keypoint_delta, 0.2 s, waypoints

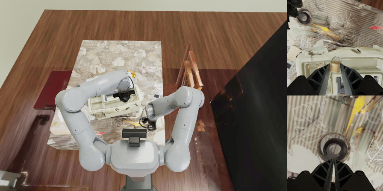R 65 1187 455, 0 100 0, -25 0 97, 0. L -127 999 566, -1 100 -1, -97 -1 -24, 20. Camera 1253, 0 86 52, 100 0 0

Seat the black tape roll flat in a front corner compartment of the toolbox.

R500500500 L490480478521500507483499497
